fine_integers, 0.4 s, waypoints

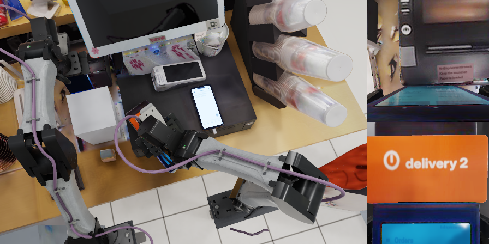R 263 -18 139, 60 24 -76, 39 -92 1, 82. L 529 187 163, 38 -2 -93, -5 -100 0, 89. Camera -26 -26 963, 33 -10 -94, -28 -96 0
26313,-1784,13927,-27772,-5715,-10275,8210,52889,18656,16345,30746,-849,6020,8865

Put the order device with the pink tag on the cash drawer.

28343,-5509,19927,-28190,-5003,-9726,4105,52921,18653,16248,30711,-877,6167,8931
